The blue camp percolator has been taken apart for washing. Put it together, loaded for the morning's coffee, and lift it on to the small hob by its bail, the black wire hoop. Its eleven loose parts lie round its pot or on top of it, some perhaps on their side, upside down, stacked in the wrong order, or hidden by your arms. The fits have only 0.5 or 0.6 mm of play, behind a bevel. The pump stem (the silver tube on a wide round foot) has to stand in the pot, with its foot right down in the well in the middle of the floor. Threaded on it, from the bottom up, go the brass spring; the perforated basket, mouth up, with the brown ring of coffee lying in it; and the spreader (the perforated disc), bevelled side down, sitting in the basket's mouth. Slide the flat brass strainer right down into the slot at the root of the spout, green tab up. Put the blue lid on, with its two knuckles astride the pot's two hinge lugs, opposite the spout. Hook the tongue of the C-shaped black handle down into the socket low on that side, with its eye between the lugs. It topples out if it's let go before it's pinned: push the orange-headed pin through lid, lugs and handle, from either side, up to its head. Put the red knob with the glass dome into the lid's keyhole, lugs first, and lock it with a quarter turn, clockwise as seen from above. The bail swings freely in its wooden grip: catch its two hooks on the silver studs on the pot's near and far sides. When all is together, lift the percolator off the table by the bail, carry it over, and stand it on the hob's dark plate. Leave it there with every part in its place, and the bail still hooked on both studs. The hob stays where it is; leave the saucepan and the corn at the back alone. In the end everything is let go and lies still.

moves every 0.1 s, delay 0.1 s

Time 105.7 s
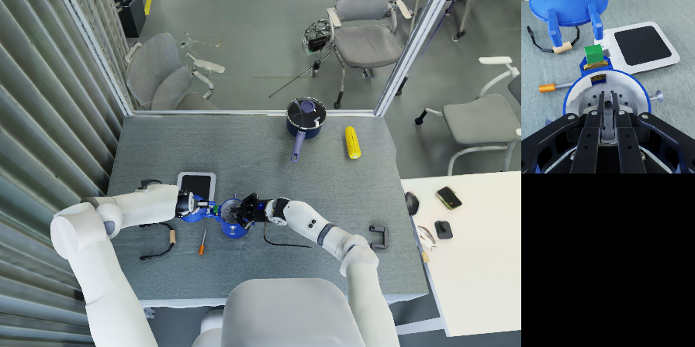C561 R484769361425562524530500595011e569711303 L454749358500592538400500501032e425650303

hold
Le489510498
Le479520495
L500503498e475528494
L500502499e476531493
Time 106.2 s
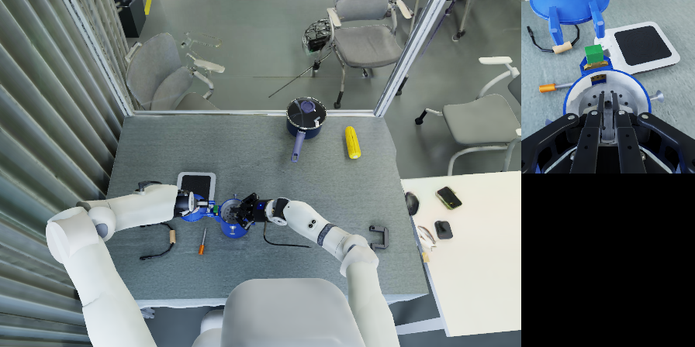C561 R484769361425562524530500595011e569711303 L454749358500592538400499502032e420655302

Le475534492
L496499501e476538490
L494499502e477539489
L493498503
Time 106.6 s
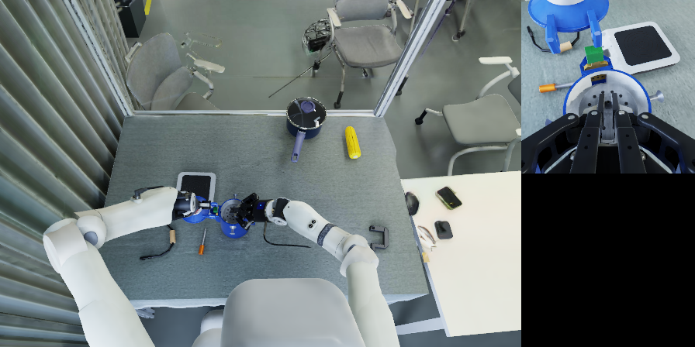C561 R484769361425562524530500595011e569711303 L456750357502593537400500504032e414664300

L492497503501497500490
L493495504
L495496503
L497497503
